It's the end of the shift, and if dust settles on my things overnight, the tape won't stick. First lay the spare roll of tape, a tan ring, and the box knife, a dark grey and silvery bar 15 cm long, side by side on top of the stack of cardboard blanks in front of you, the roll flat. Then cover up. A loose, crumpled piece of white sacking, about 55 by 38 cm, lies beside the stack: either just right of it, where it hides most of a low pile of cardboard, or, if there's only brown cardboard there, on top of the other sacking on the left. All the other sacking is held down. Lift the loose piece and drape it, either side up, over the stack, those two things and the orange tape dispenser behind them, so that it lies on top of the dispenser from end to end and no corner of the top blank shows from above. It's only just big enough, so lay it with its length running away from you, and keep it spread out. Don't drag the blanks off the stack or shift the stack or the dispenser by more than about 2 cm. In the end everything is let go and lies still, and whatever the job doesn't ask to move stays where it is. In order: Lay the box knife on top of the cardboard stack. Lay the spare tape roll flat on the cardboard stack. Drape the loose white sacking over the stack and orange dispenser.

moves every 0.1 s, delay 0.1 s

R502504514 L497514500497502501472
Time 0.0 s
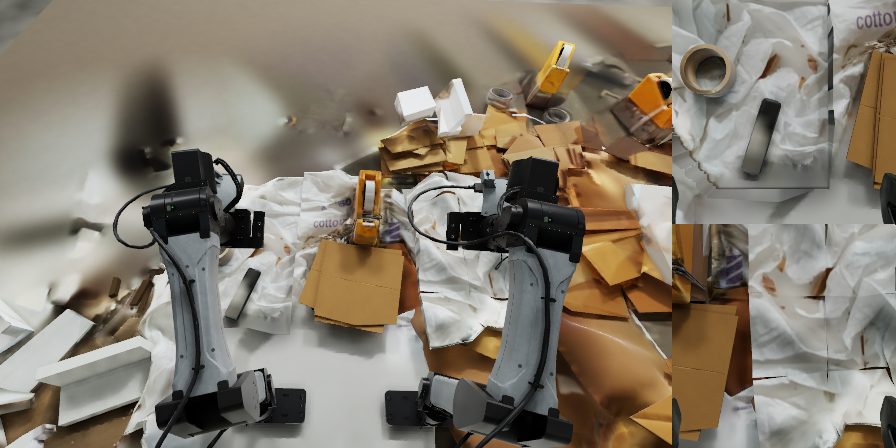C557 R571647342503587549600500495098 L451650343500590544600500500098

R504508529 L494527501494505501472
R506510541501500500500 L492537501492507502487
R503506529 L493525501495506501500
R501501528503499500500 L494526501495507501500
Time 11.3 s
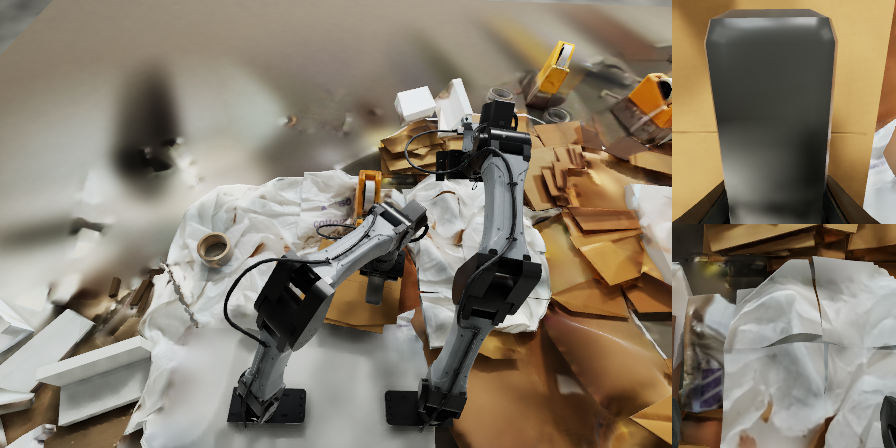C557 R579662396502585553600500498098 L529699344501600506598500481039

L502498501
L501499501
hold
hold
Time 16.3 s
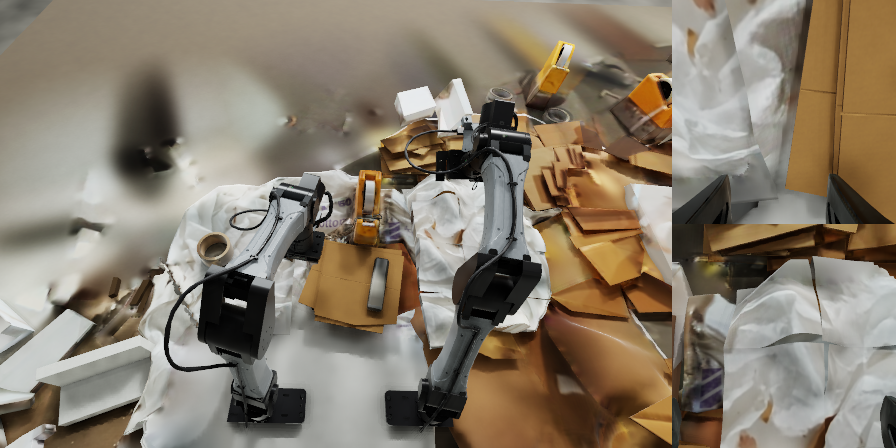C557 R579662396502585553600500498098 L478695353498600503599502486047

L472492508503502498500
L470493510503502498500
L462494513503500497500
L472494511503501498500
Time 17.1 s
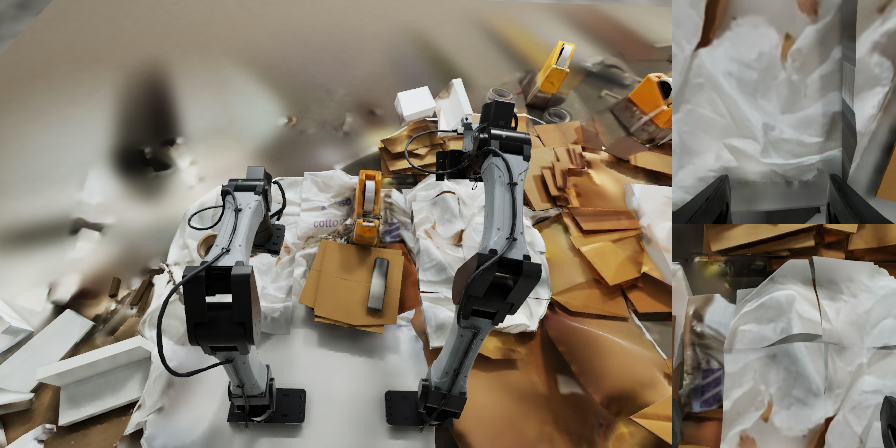C557 R579662396502585553600500498098 L456696358499600503599502490047

L473495516503501498500
L470495517503501498500
L462496518503500498500
L471496515502501498500
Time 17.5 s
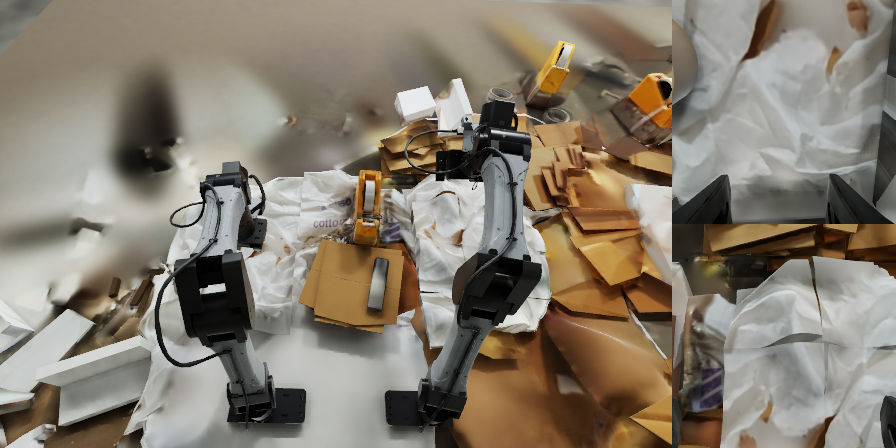C557 R579662396502585553600500498098 L443697363499600504600502493047

L472497514502501498500
L469496516502501498500
L461497516502500498500
L470497512
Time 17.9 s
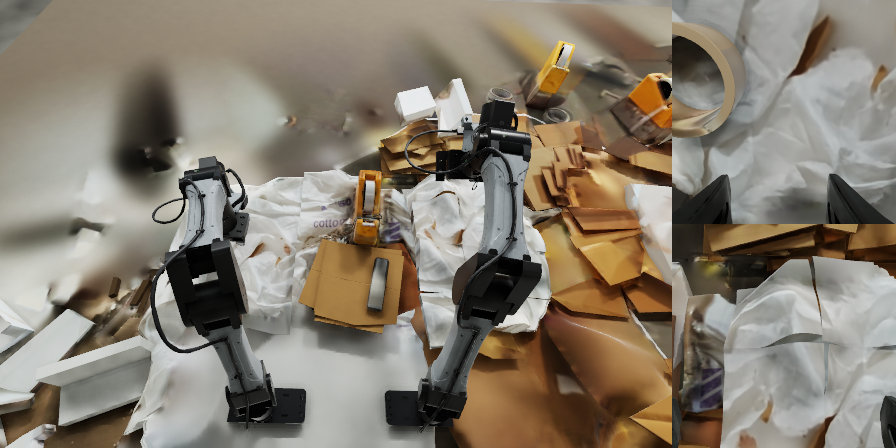C557 R579662396502585553600500498098 L434698367499600505600502494047

L471497512502501498500
L469496514502500498500
L463497516502499498500
L470498512
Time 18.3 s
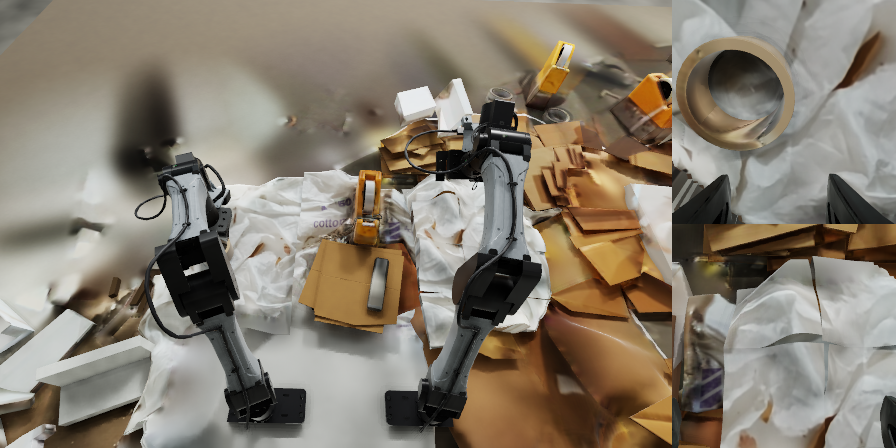C557 R579662396502585553600500498098 L423698370499600504600501497047

L475498511502501498500
L479496510503501498500
L480496510503501498500
L482496508
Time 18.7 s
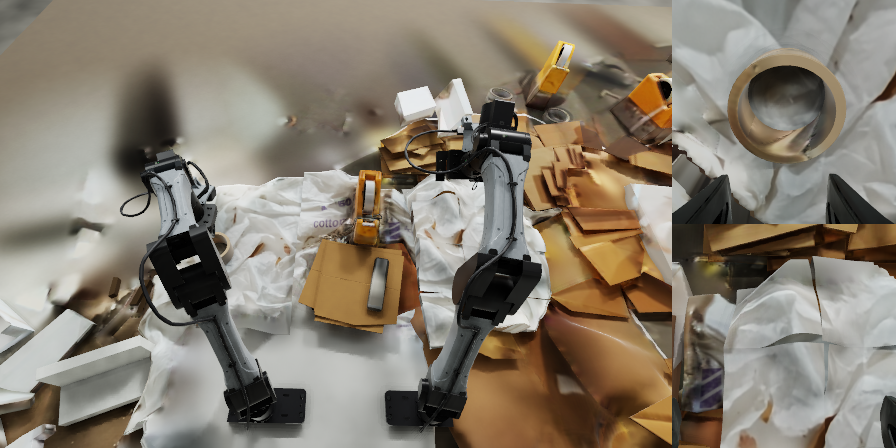C557 R579662396502585553600500498098 L415699373499600505600501498047

L486497507502500498500
L489497506
L490497505
L490496505
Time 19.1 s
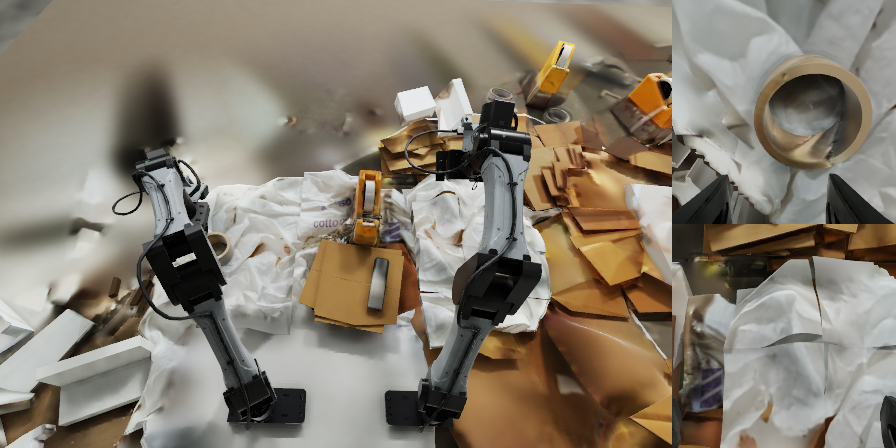C557 R579662396502585553600500498098 L411699374499600505600501498047

L490497505
L490497505
L493497504
L496497503
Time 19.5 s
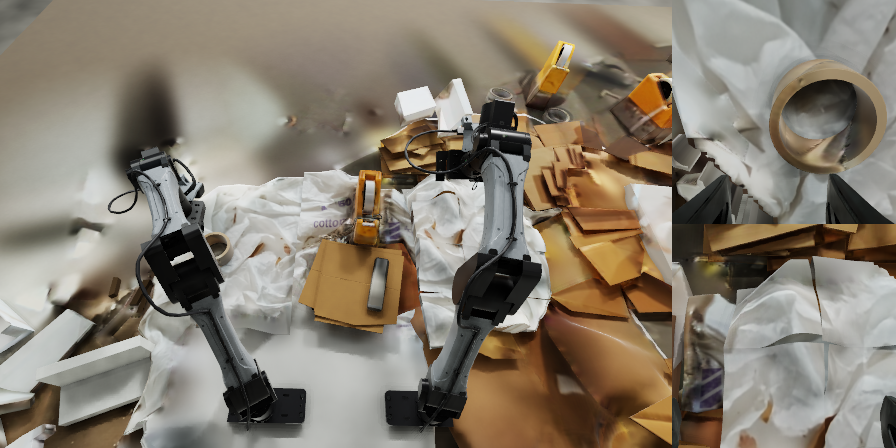C557 R579662396502585553600500498098 L408699375499600505600501498047

L498496502
L498496502
L498496502
L498496502
L499498502
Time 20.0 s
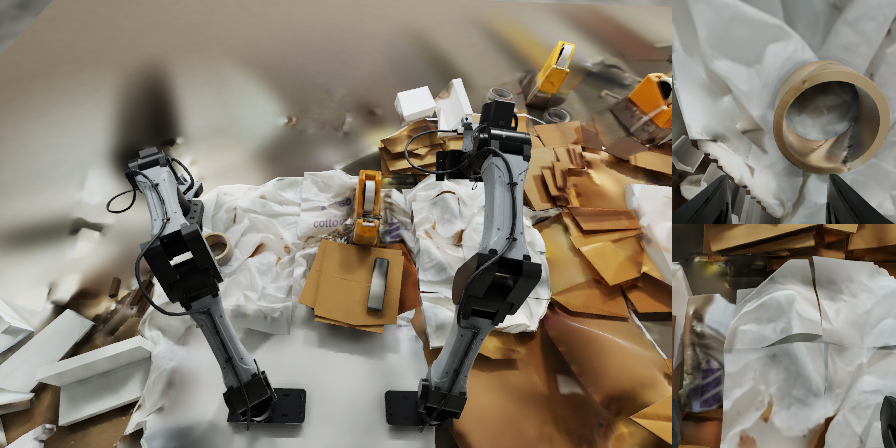C557 R579662396502585553600500498098 L407699375500600506600500498047

hold
hold
hold
hold
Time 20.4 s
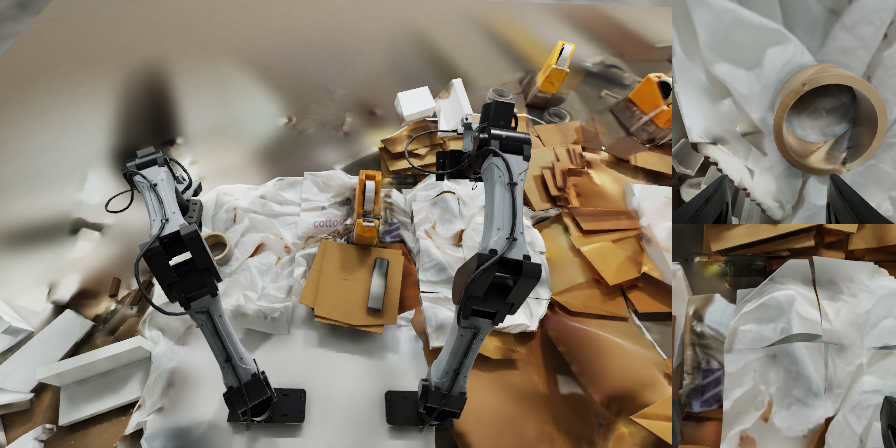C557 R579662396502585553600500498098 L407699376501600506600499498047

hold
L499514499
L498529499
L500539495
L501537493
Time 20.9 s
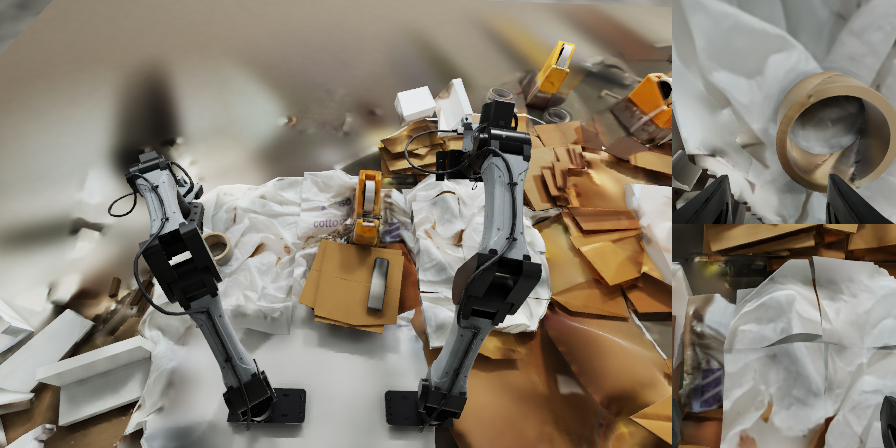C557 R579662396502585553600500498098 L407707376501600507600499498047

L501530494
L501525494
L501522494
L501519495
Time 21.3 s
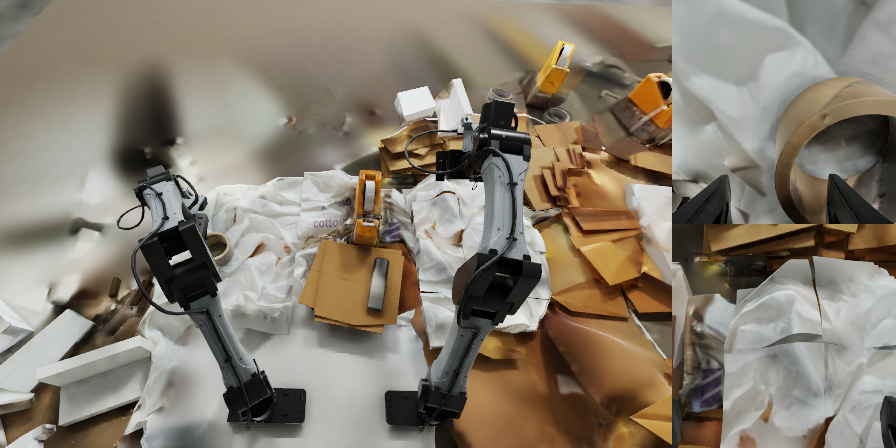C557 R579662396502585553600500498098 L407716375501600507600499498047

L501513495
L501513496
L502514496
L502515496
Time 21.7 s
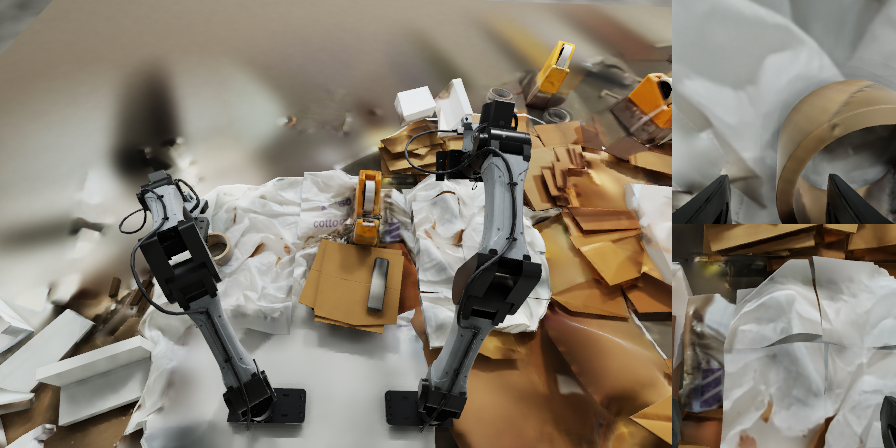C557 R579662396502585553600500498098 L406718376500600507600500498047

L502516494
L502517495
L502516495
L503513495498499499494
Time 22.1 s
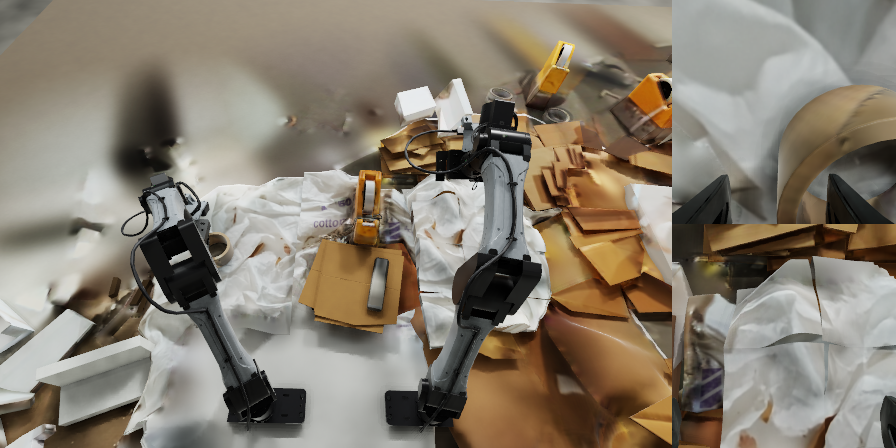C557 R579662396502585553600500498098 L406721376500600507600500498047

L503510495498499499494
L502508495498499499488
L502507495499499499488
L502507496499499499488
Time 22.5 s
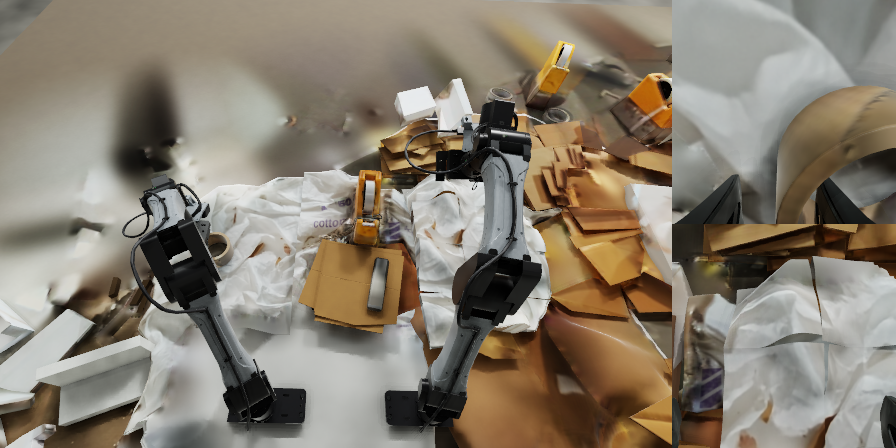C557 R579662396502585553600500498098 L406722375501600507600499498031

L502507496499499500488
L502504497499499500488
L501502498499499500488
L499500499500500501490
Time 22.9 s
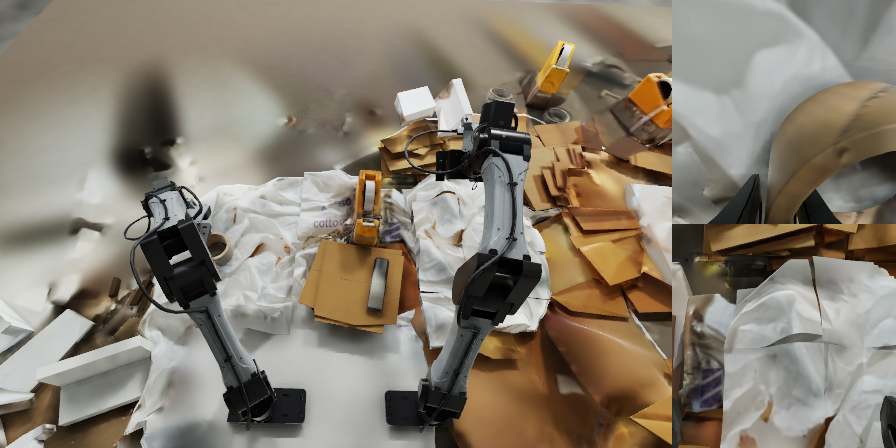C557 R579662396502585553600500498098 L407723374502600506600498498014

L499500499500500501492
L500500499499500501493
L500500499500500500495
L500500499500500500495
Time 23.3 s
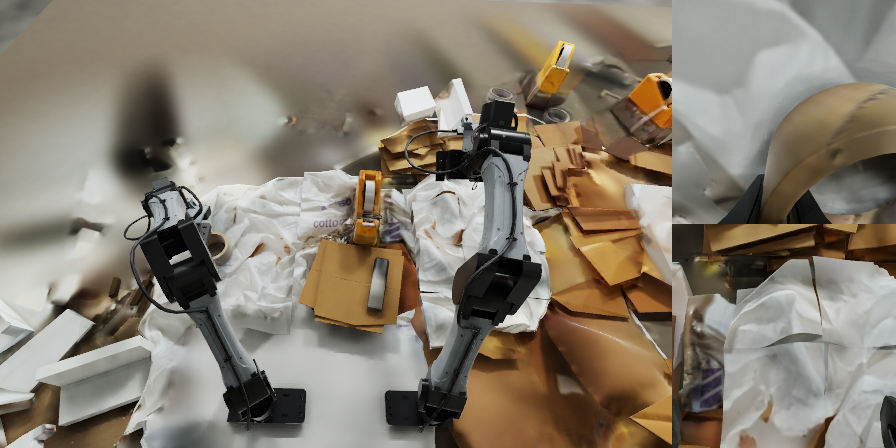C557 R579662396502585553600500498098 L407723374502600506600499498012

L500500499500500500504
hold
hold
hold
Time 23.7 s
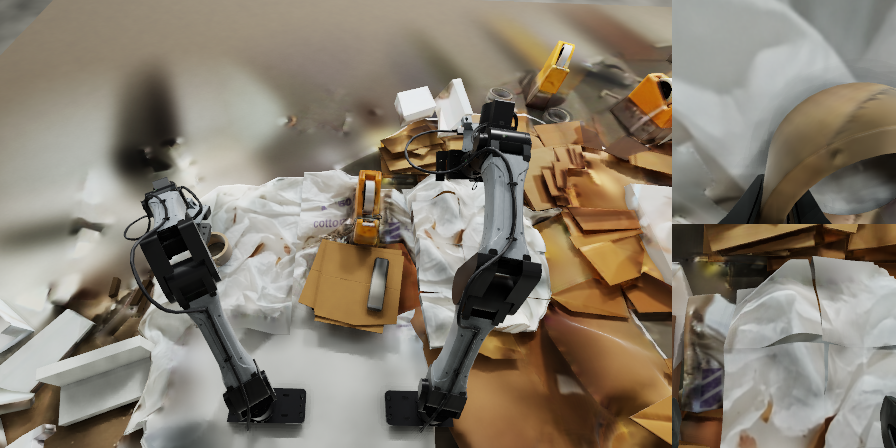C557 R579662396502585553600500498098 L407723374501600506600499498012

R497503501499500499460 L503485498
R493507502499501498460 L506471496
R491511504498502497470 L507457497
R489515504497503496487 L510444501503500502500
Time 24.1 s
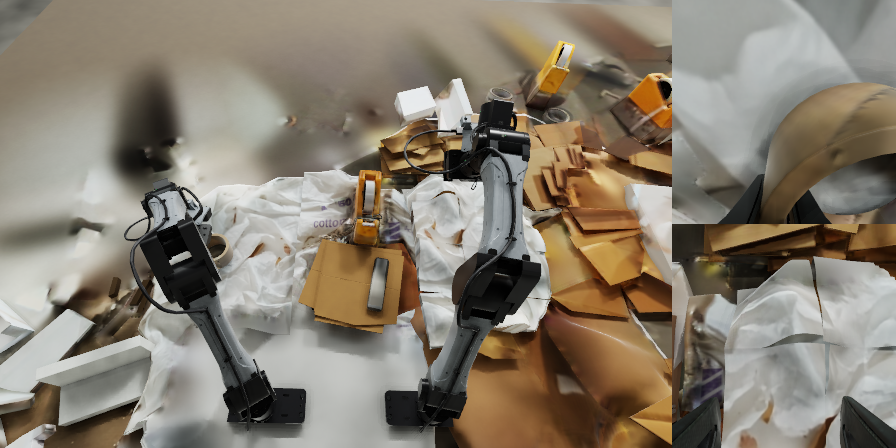C557 R576663397502585553600499498049 L410722369506600499600494499012

R491517504496504495494 L510433509508500505500
R493520503496504495500 L511429511509500506500
R494521504496504495500 L522438509509501505500
R494524503495505495500 L532450506508501504500
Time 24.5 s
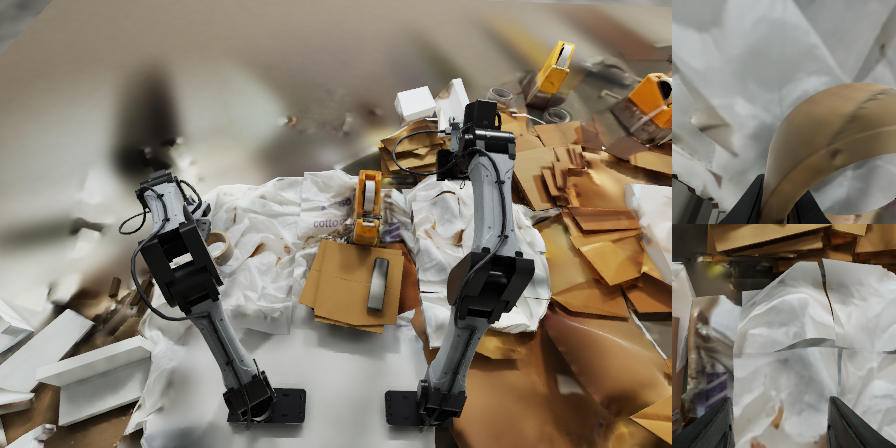C557 R573665398505585552600495497046 L413709369503600501600497499012

R493522504495505495500 L539459500506500503500
R493525504495505495500 L543470495504500502500
R494526505495505495500 L544477493504499501500
R494527504494505495500 L544481492504499501500
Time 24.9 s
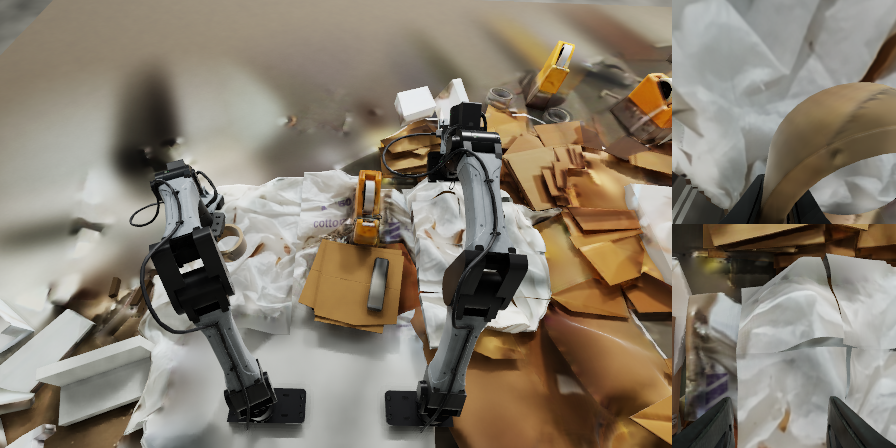C557 R570668399510586550600491495046 L426703366502600501600498498012

R494527504494505495500 L544482495505499502500
R494526505495504495500 L544483496505499502500
R494525505495504494500 L544484495505498502500
R494525504495505494500 L544484495505498501500
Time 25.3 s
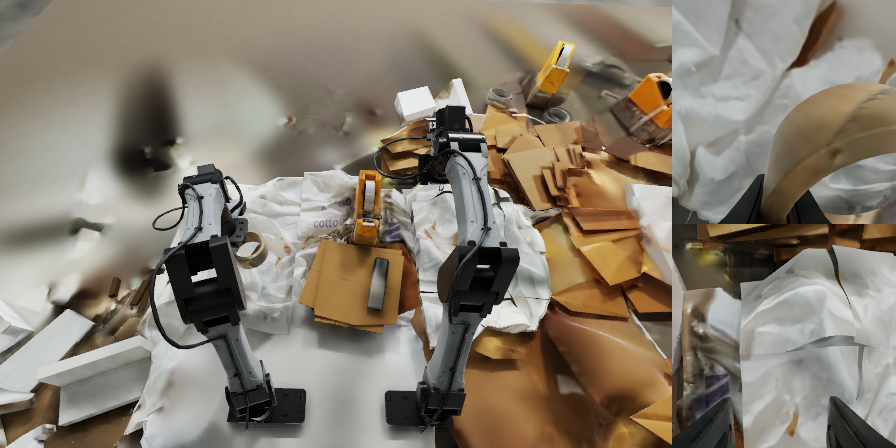C557 R567672401514587548599488494046 L441702363502600501600498497012

R493526504495505494500 L543484495505498501500
R493524504495505494500 L543484496506498501500
R494523504496505494500 L543485495506498501500
R494522505496505494500 L544486494505497501500
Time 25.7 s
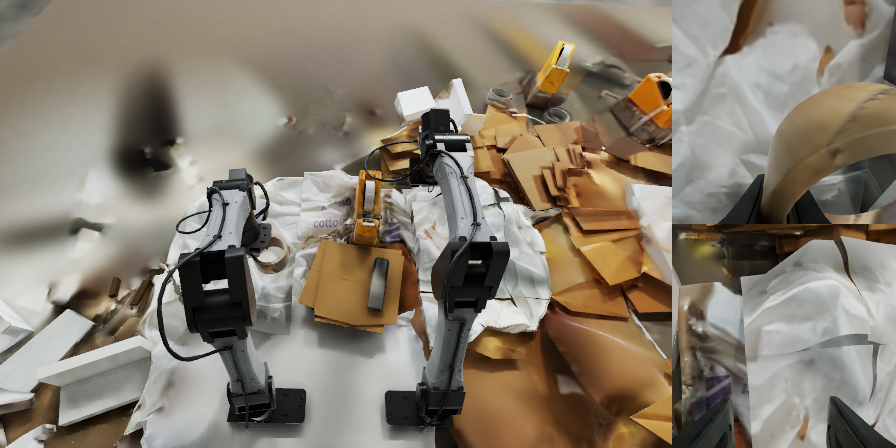C557 R563677402519588543598483492046 L457702358501600501600499496012

R495520505496505494500 L544486494505497501500
R494519506497505494500 L544487495505497500500
R494516506497504494500 L543487495505497500500
R494514505498504494500 L543487495506497500500
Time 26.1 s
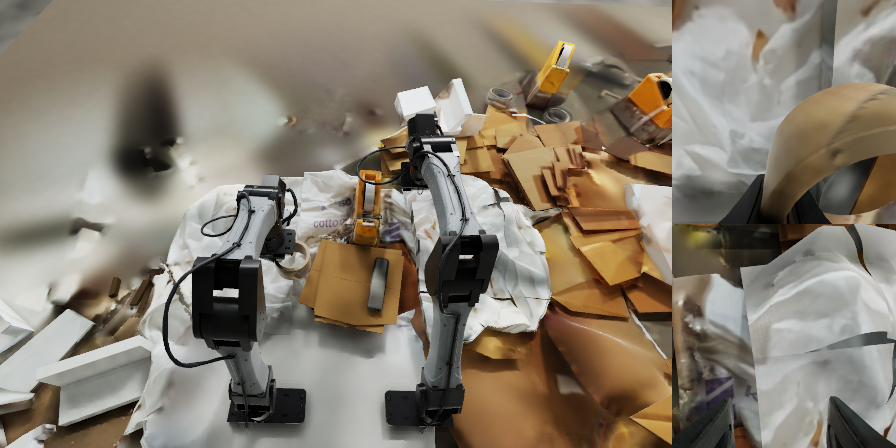C557 R560683403523589540597479491046 L471702355500600501600500496012

R494513506498504494500 L544487496506497500500
R493514505498505494500 L545487496505497500500
R494514505498505494500 L542488498505497500500
R496511504499504495500 L530488501505497499500
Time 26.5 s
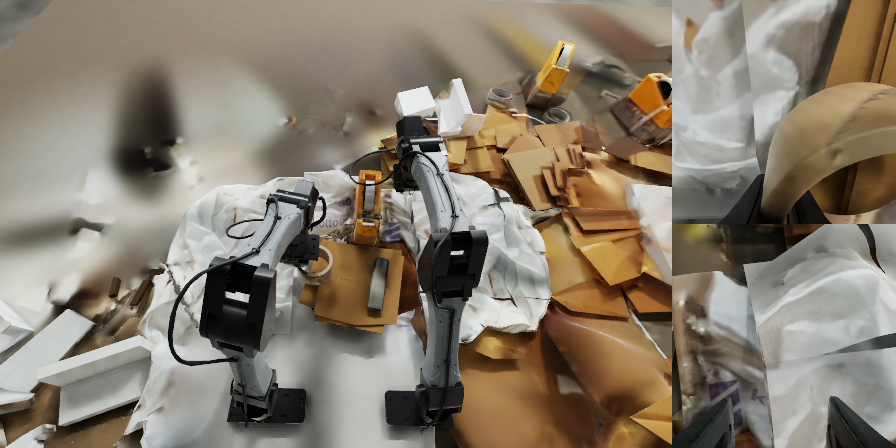C557 R557686404527589537596475489046 L484703352499600501600501496012

R498509504499504495500 L525489504505497499500
R499508504499504495500 L523490506505497499500
R498508504499503495500 L525490507505498499500
R498509503499503496500 L523491508504499499500
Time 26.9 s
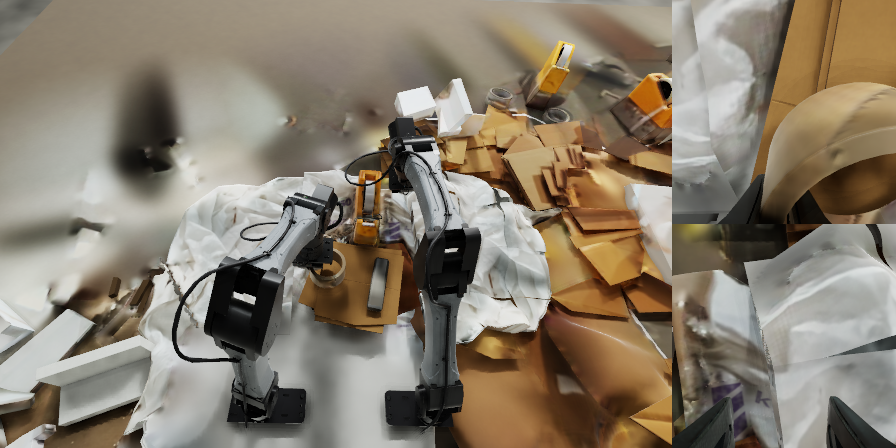C557 R556687405530588536596473488046 L490703351499600502600501498012

R498508502499502496500 L520491510504499499500
R499507502499502496500 L518491510504499499500
R499506502499502496500 L517490510505500499500
R499507502499502496500 L517490510505500499500
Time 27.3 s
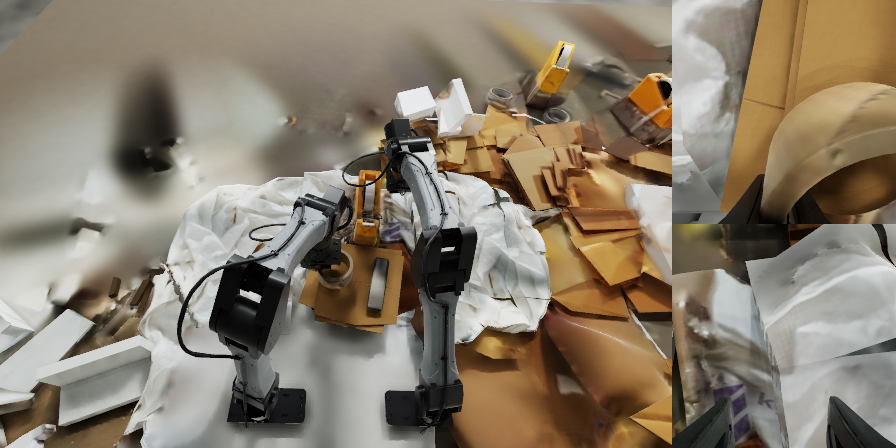C557 R556688405531588535595472488046 L493703350498600502600502499012

R499507502499502496500 L517490510504500499500
R499507502499502496500 L517491510504500499500
R500506502500502497500 L514490510504501499500
R500506501500502497500 L510490509504501499500
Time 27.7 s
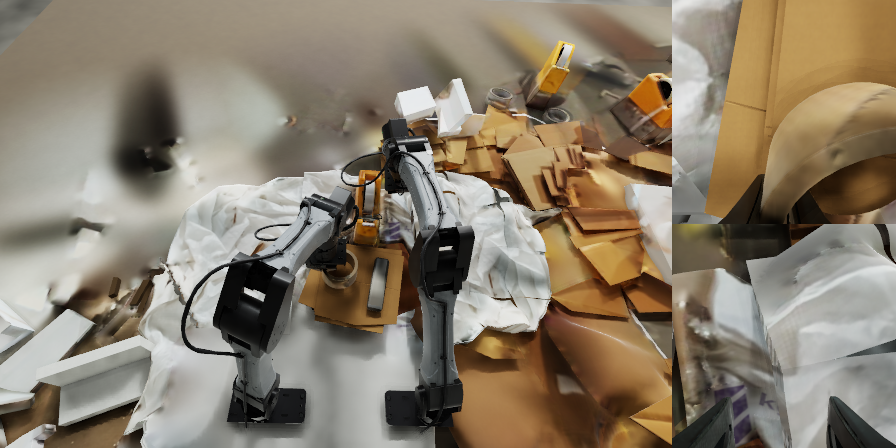C557 R555689405532588535595471487046 L496703351498600502600502499012

R501506501499502497500 L509489510504501499500
R501506501499502497500 L508489509504501499500
R500505501 L508490509504501499500
R500503500 L508490509504501499500
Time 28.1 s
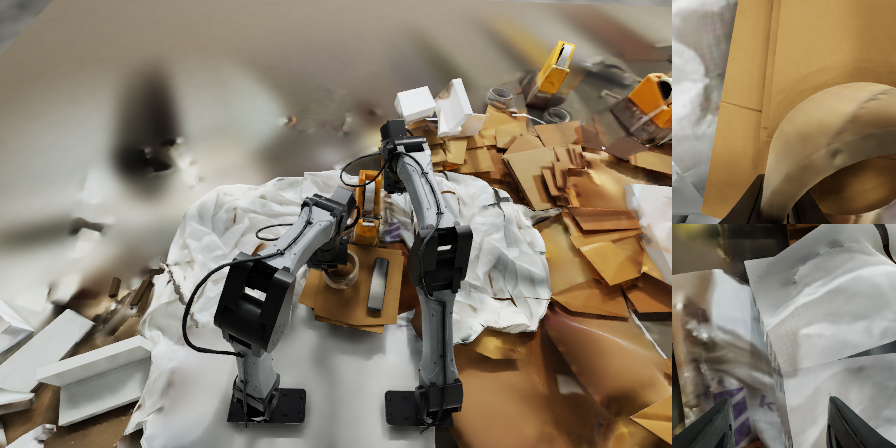C557 R555690406534588534594469486046 L497703351499600503600501499012

L506492506503501500500
R501498500 L504495503
L501498501
hold
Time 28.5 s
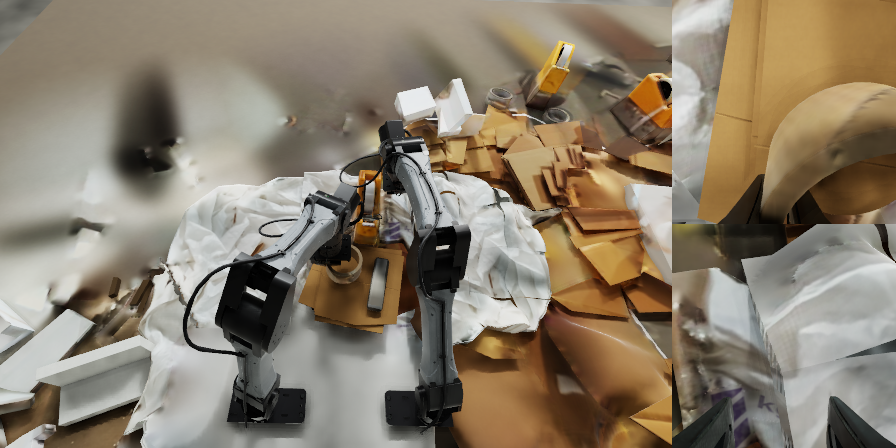C557 R555690406535587534594468486046 L498701353499600506600501498012

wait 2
L500505500
L500510500
L499514498
L498513496
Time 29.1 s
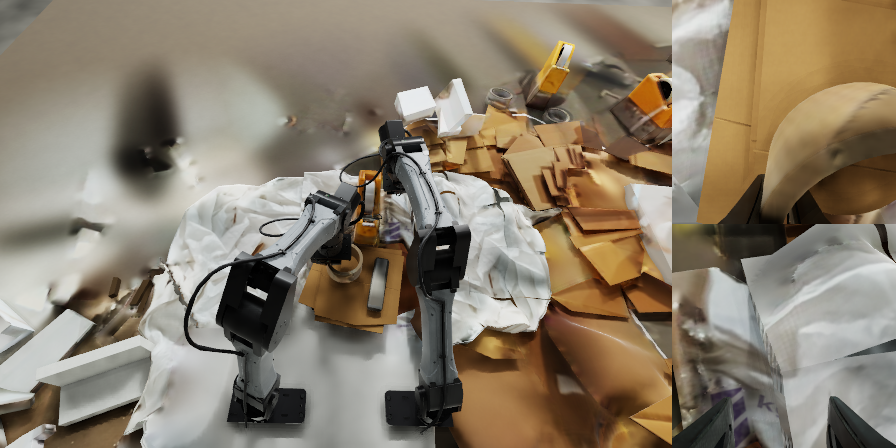C557 R555690406535587534594468486046 L499701355500600508600501498012

L497515494
L498515495
L497516495
L497517493
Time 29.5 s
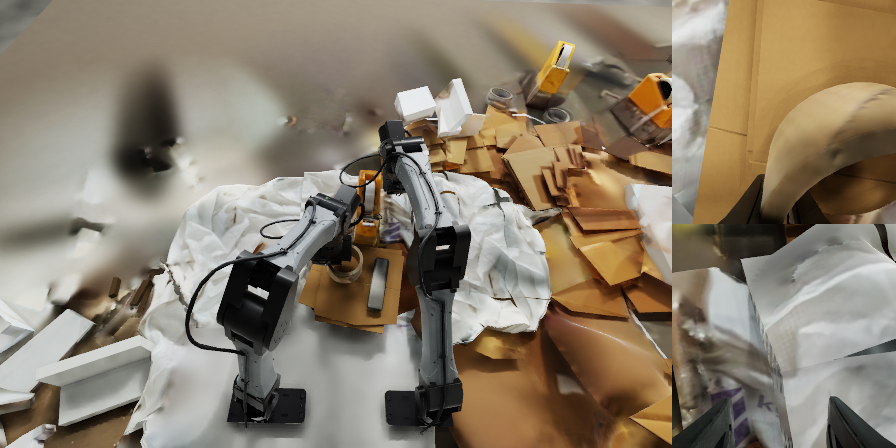C557 R555690406535587534594468486046 L499704355499600508600501498012

L497515494
L497512494
L497510494
L497508494498500501525
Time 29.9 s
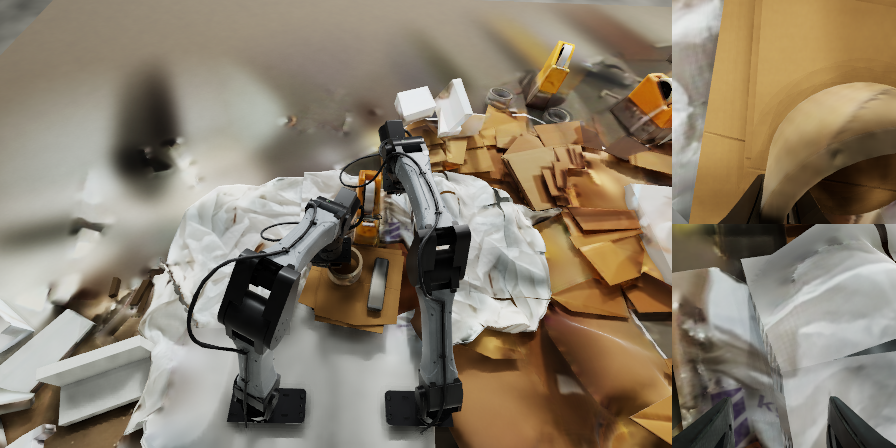C557 R555690406535587534594468486046 L499706354499600507600501498012

L497508494498500501525
L497508494498500501514
L497508494
L498506495
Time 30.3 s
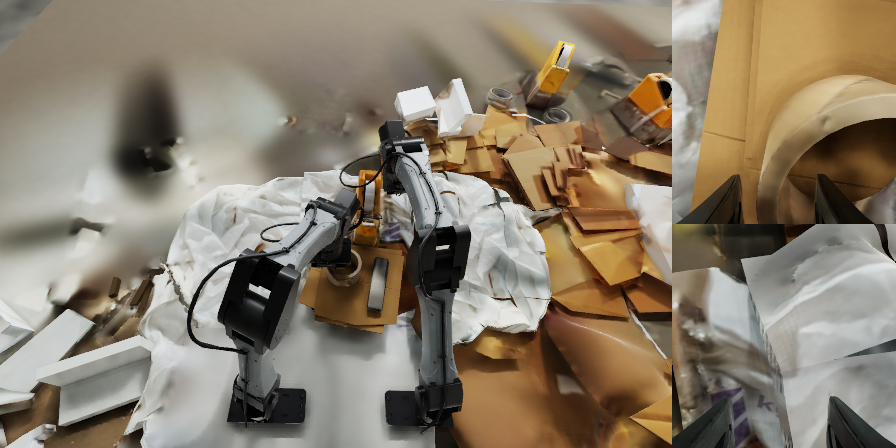C557 R555690406535587534594468486046 L498707354499600506600501498036

L499503497
hold
hold
hold
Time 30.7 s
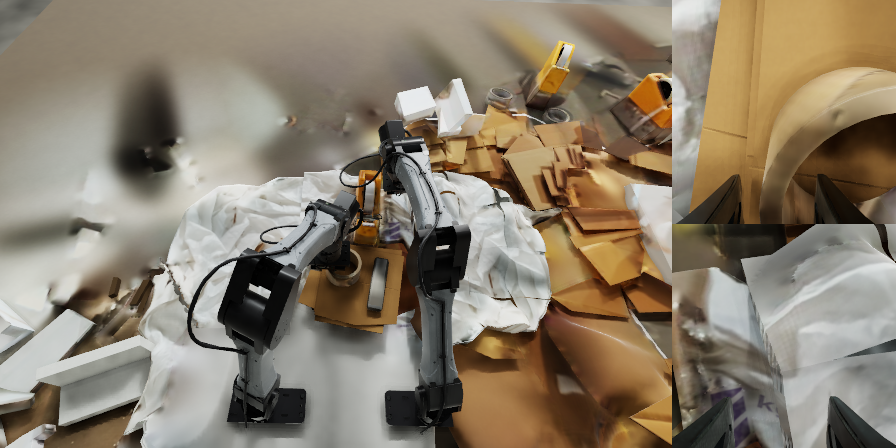C557 R555690406535587534594468486046 L498708353498600505600502498036

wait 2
L500478499
L500456498
L509448498502500494514
L518450499505500487514
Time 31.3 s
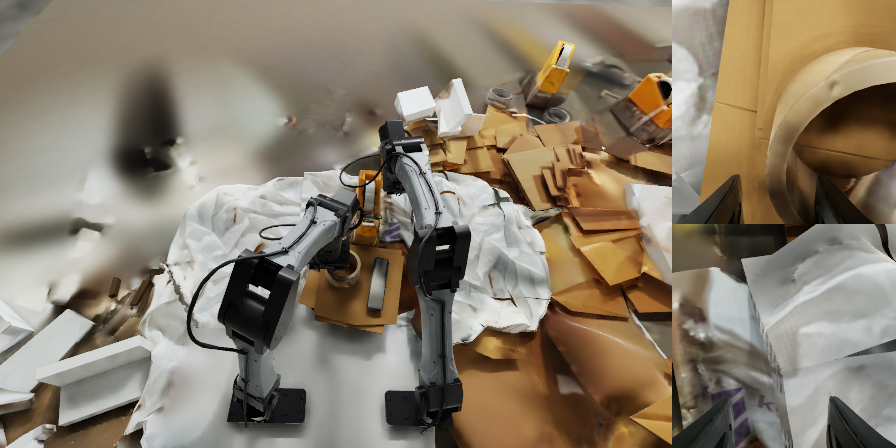C557 R555690406535588534594468486046 L498701351497600502600503498043

L524463490503500481507
L529472485501500476500
L533480480499501473500
L534486475497501473500
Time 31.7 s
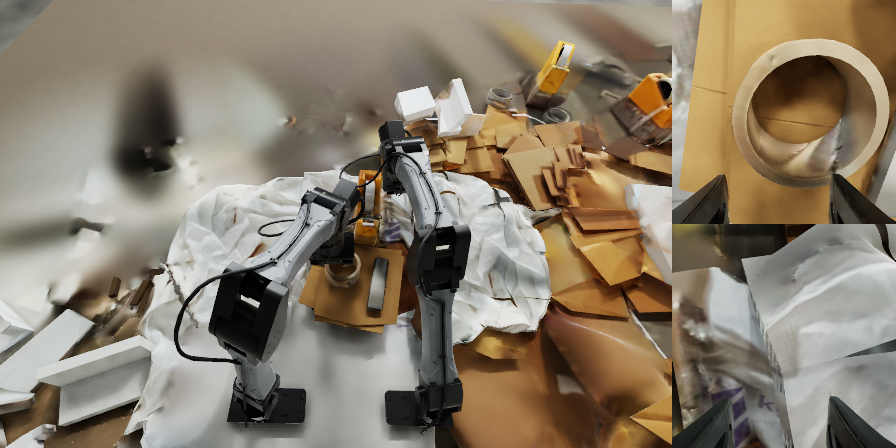C557 R555690406535588534594468486046 L504694349515599505599485499049

L535488473495502472500
L536487473495502472500
L536487474495502471500
L535487473495502471500
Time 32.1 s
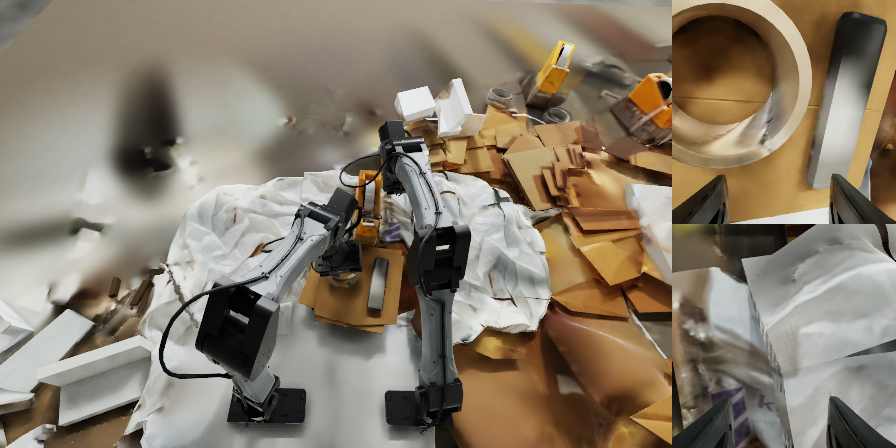C557 R555690406535588534594468486046 L514695342539592502592461499049

L537489473495502473500
L540489472494502474500
L543493473495502480500
L542496474495501485500
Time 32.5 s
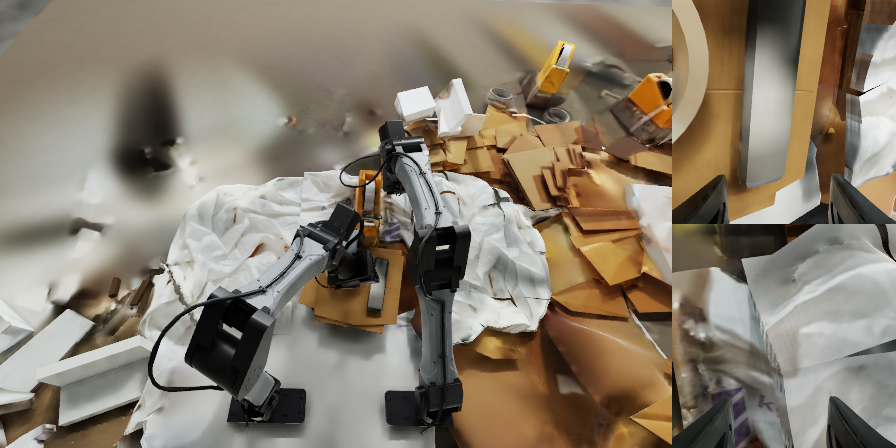C557 R555690406535588534594468486046 L526696336560580500580440498049

L538497477495500489500
L525496484495499493500
L520497488496498494500
L519499492497499495500
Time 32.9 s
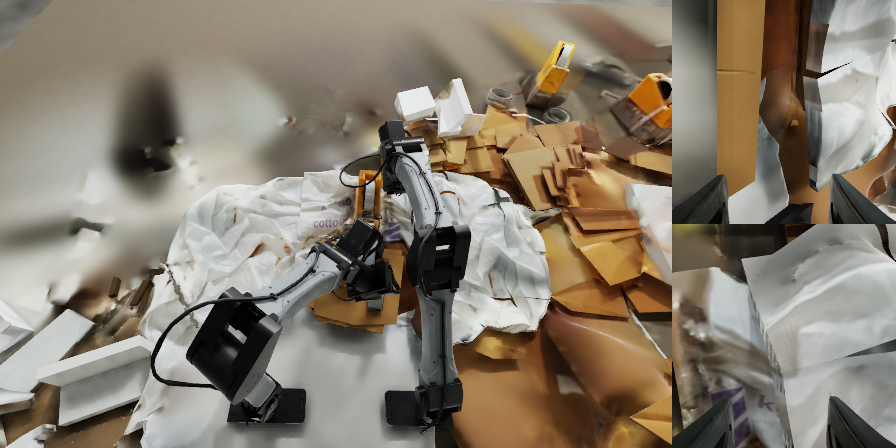C557 R555690406535588534594468486046 L537697332566575499575434499050

L517501491497500496500
L514503493497500497500
L512504494497499498500
L510504494497500499500
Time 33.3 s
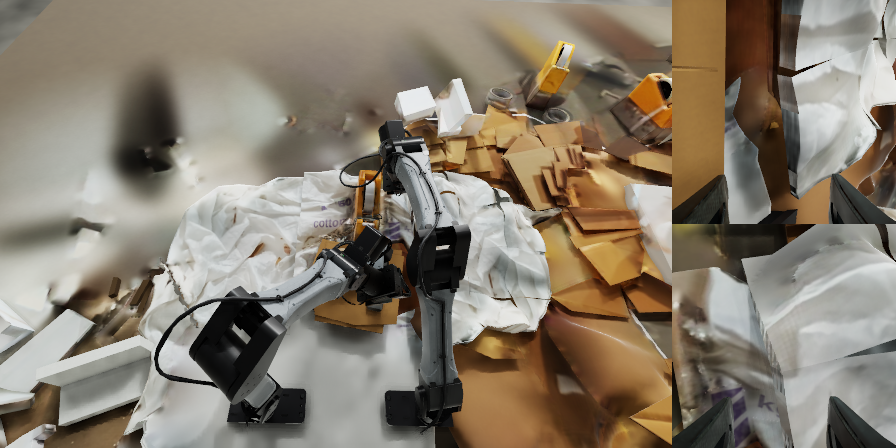C557 R555690406535588534594468486046 L543698329569572498572431500050

L508504495
L508503497499500499500
L508503497
L507503497499500499500
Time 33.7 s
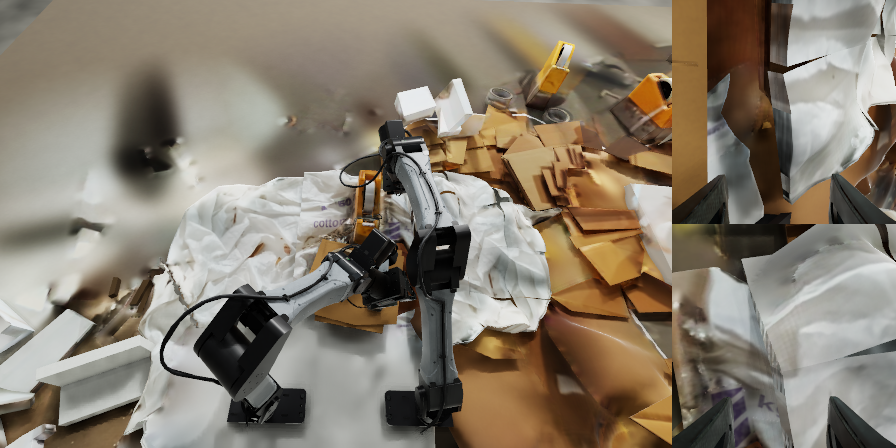C557 R555690406535588534594468486046 L545698328570572498572430500050

L504503498
L502502499
hold
hold
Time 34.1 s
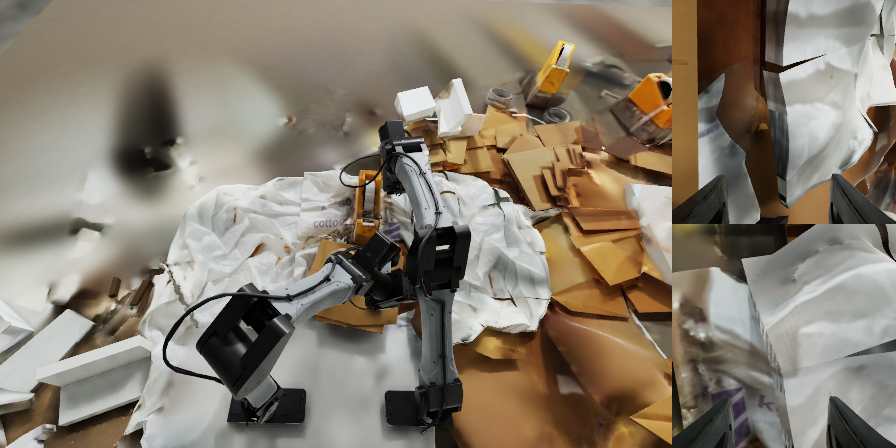C557 R555690406535588534594468486046 L546699328570572498572430501050

hold
R504514506501497496500 L511509499
R507525510501495492500 L519516499
R509529506499494490500 L519519497
R511524502498495490500 L514517499
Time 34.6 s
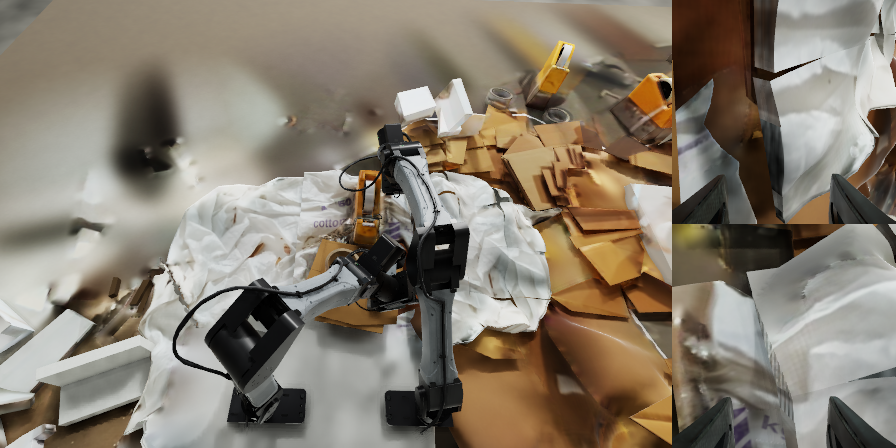C557 R556697409536585537593466488046 L551704328570571497571430499050

R512519502499496491500 L512511501
R511517502499497492500 L510510501
R510515501499497493500 L509507501
R508511499499499495500 L506503502
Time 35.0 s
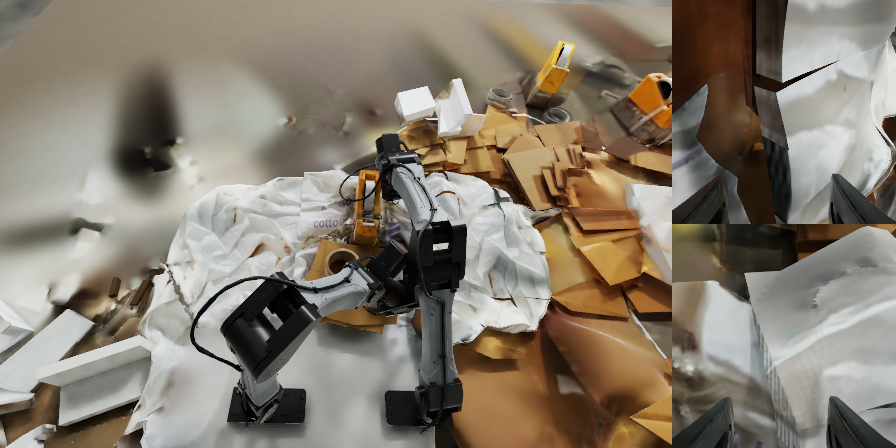C557 R557701412539583540592461492046 L554708327570572497572430500050

R507509496498500496500 L504500502
R506508495497500497500 L503497502
R505508496498500498500 L503496502
R505507496498500498500 L503496502
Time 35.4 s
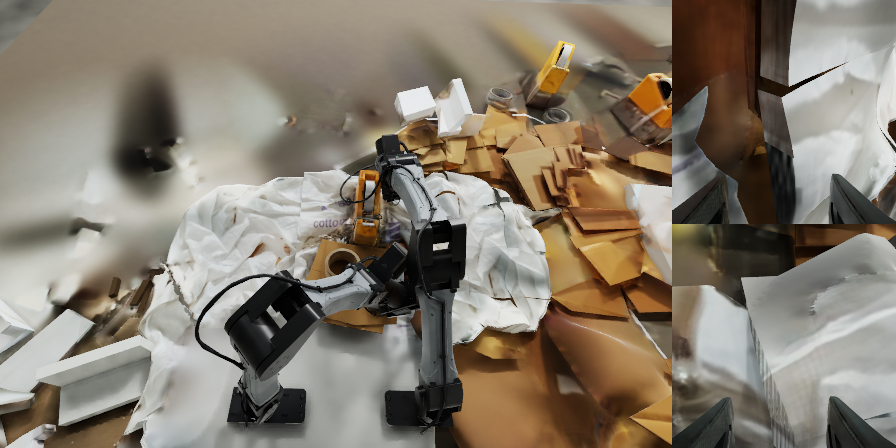C557 R557702412540582541591459493046 L555709327569572497572431501050

R505508496498500498500 L503496503
R504506496 L503496502
R503504497 L503496502
L502496502
